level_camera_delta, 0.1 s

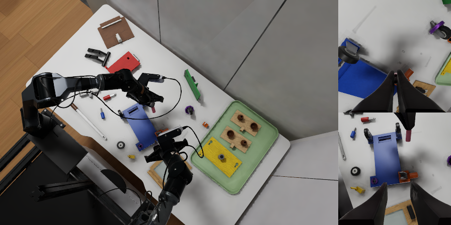R -33 991 103, -30 80 52, 91 9 40, 33. L -77 1065 274, 35 92 -16, 90 -37 -22, 5. Camera 1191, 0 98 22, 100 0 0

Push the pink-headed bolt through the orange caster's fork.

R495505501499499501499 L503486460484501493495
